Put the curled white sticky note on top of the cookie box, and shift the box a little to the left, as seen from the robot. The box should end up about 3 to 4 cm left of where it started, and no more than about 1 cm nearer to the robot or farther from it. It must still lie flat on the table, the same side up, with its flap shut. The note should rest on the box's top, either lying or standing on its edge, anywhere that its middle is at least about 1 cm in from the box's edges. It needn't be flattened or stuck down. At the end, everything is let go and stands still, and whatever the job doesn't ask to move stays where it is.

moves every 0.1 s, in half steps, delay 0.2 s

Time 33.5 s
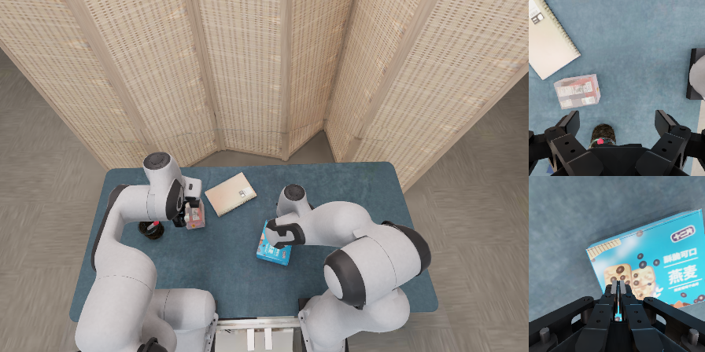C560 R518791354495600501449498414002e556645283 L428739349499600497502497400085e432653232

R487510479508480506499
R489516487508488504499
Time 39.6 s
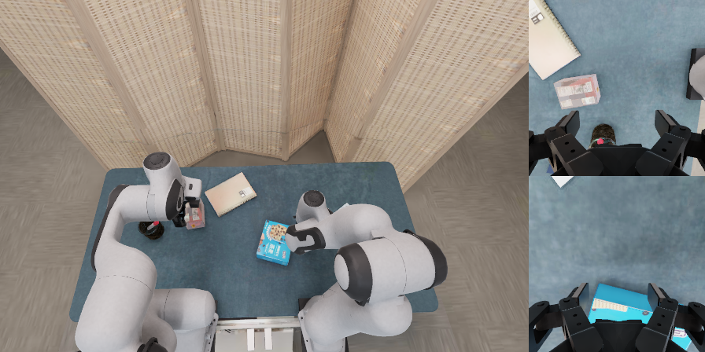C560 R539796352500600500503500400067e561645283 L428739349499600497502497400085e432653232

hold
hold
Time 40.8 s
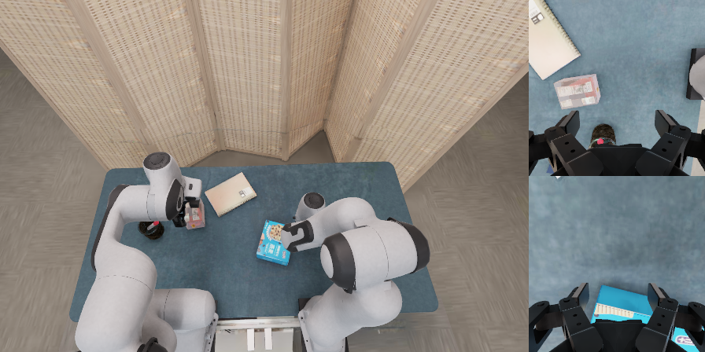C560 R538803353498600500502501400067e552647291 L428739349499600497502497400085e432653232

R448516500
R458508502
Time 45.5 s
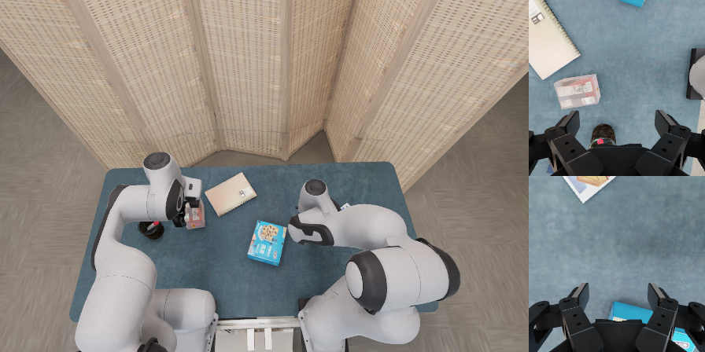C560 R542787358502600500503499400067e567645277 L428739349499600497502497400085e432653232

R493502484
R493500488
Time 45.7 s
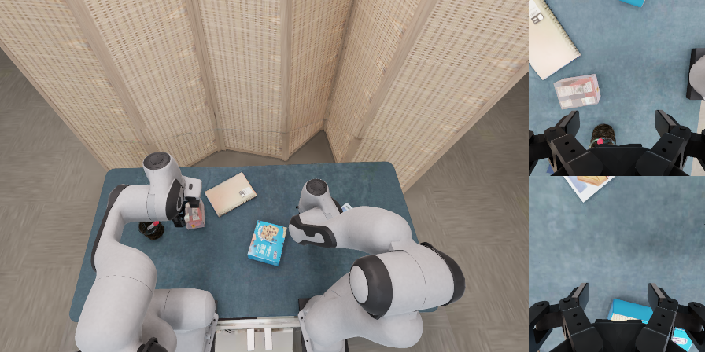C560 R542786357502600499503499400067e568645276 L428739349499600497502497400085e432653232

R492500490
R490500490
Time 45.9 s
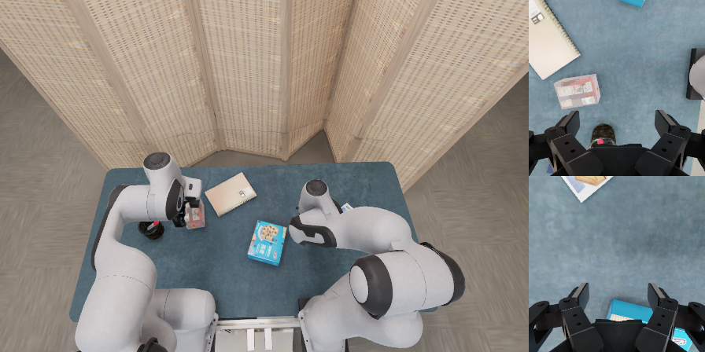C560 R542787357502600499502499400067e568645276 L428739349499600497502497400085e432653232

R490500490
R490500490
R490500490
R490500490
R490498490
R492498494
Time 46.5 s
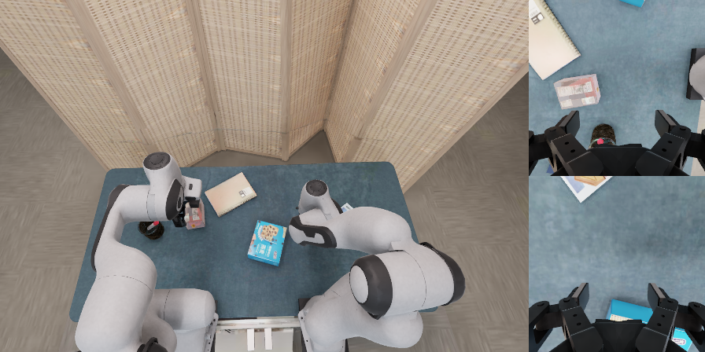C560 R542787356502600499503499400067e569645276 L428739349499600497502497400085e432653232

R492496498
R494496500
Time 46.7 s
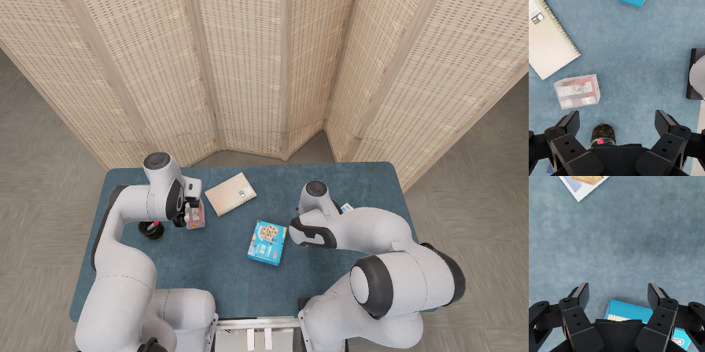C560 R542787356502600499503499400067e569645276 L428739349499600497502497400085e432653232

R496498502
R496498502
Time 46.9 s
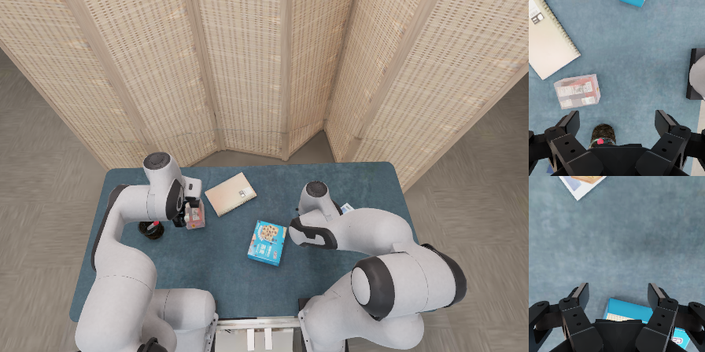C560 R541787355501600499503499400067e569645275 L428739349499600497502497400085e432653232

R496498502
R496498502
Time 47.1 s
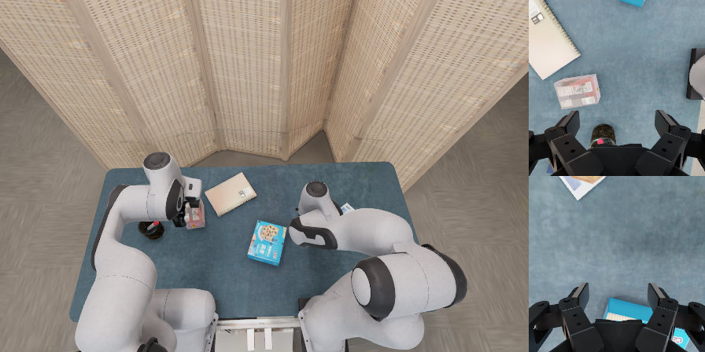C560 R541787355501600499503499400067e569645275 L428739349499600497502497400085e432653232

R496498502
R496498502
R496498500
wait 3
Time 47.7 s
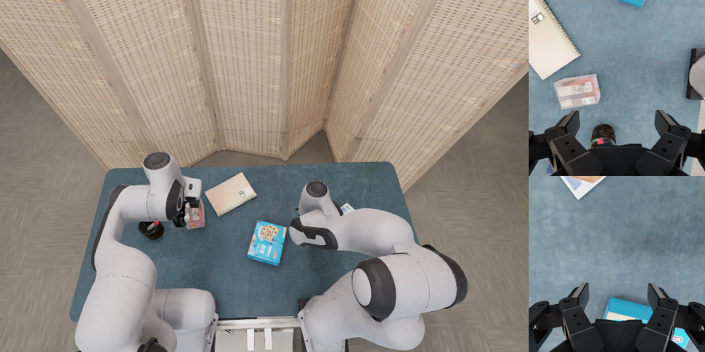C560 R541786355501600499503499400067e570645275 L428739349499600497502497400085e432653232

hold
hold
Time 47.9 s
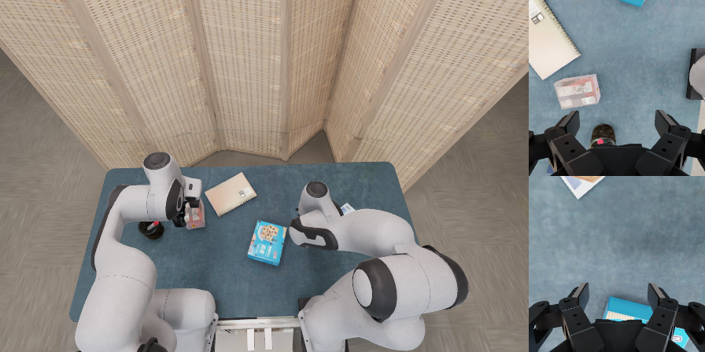C560 R541786355501600499503499400067e570646274 L428739349499600497502497400085e432653232

hold
hold
hold
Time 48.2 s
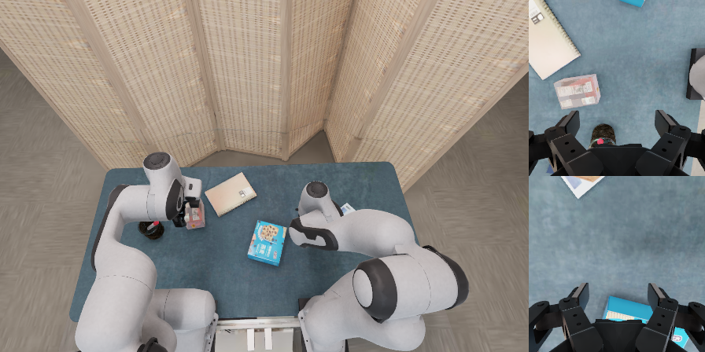C560 R541786355501600500503500400067e570646274 L428739349499600497502497400085e432653232

hold
hold
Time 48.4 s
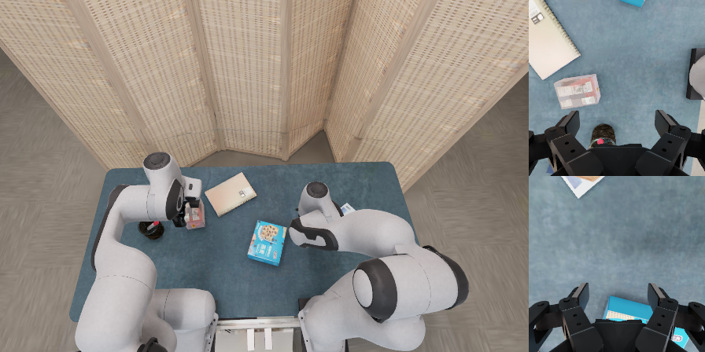C560 R541786355500600500503500400067e570646274 L428739349499600497502497400085e432653232

hold
hold
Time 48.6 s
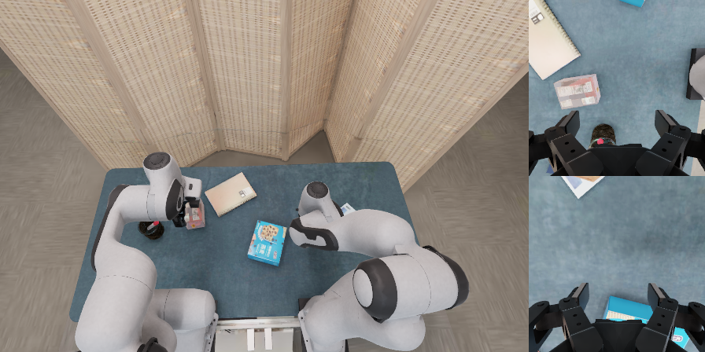C560 R541786355500600500503500400067e570646274 L428739349499600497502497400085e432653232

hold
hold
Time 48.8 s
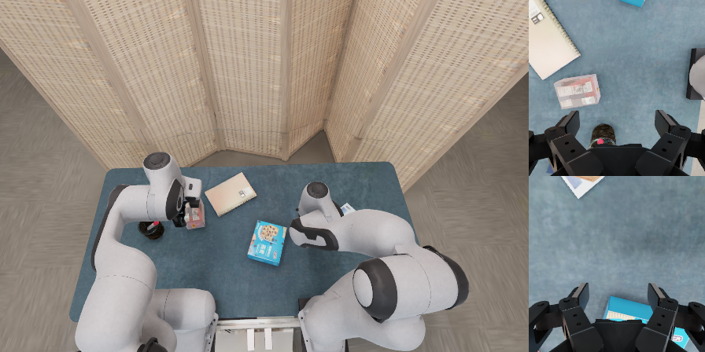C560 R541786355500600500503500400067e570646274 L428739349499600497502497400085e432653232

hold
hold
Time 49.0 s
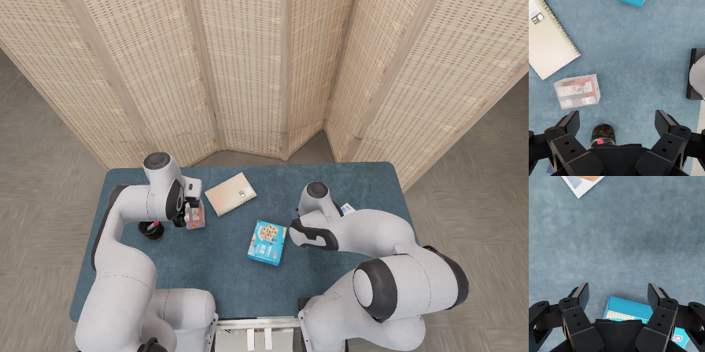C560 R541786355500600500503500400067e570646274 L428739349499600497502497400085e432653232

done
